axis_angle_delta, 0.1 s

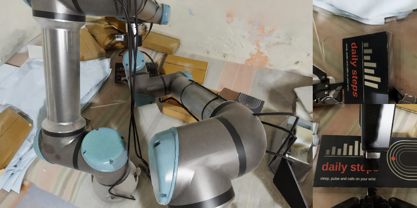R 356 592 37, 35 44 -83, 74 -67 -4, 1. L 404 649 59, -30 -27 -91, 60 69 -40, 87. Camera -117 -1 702, 49 47 -73, 69 -72 0

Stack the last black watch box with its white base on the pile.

right position: 0.2 -0.1 0.7; rotation: 0.79 -0.55 -0.27 0.2; gripper: 0.0
left position: -0.1 -0.2 0.5; rotation: -0.76 0.65 -0.07 0.4; gripper: 8.7
